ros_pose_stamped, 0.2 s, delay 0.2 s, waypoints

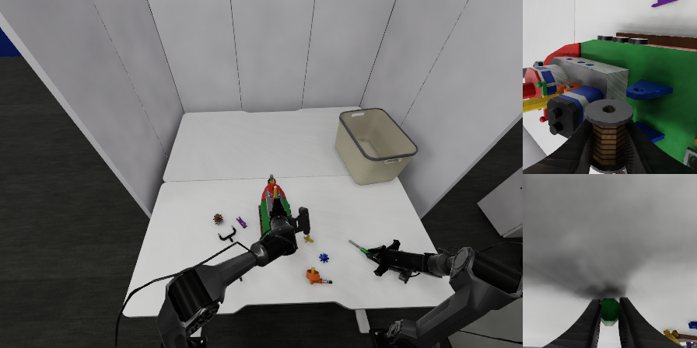R 294 -346 18, 47 47 -74, -70 72 1, 15. L 373 18 201, 72 2 -70, -69 -7 -72, 22. Camera -45 70 929, 65 0 -76, -3 -100 -3
right_pose: {position: {x: 0.2936, y: -0.3455, z: 0.0184}, orientation: {x: -0.351, y: 0.865, z: 0.139, w: 0.330}}
right_gripper: {position: 0.0145}
left_pose: {position: {x: 0.3729, y: 0.0182, z: 0.2007}, orientation: {x: -0.676, y: 0.625, z: -0.278, w: 0.273}}
left_gripper: {position: 0.0219}

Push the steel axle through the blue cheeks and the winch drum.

right_pose: {position: {x: 0.3137, y: -0.3254, z: 0.0685}, orientation: {x: -0.410, y: 0.834, z: 0.129, w: 0.345}}
right_gripper: {position: 0.0000}
left_pose: {position: {x: 0.3727, y: 0.0186, z: 0.2006}, orientation: {x: -0.677, y: 0.625, z: -0.277, w: 0.273}}
left_gripper: {position: 0.0000}
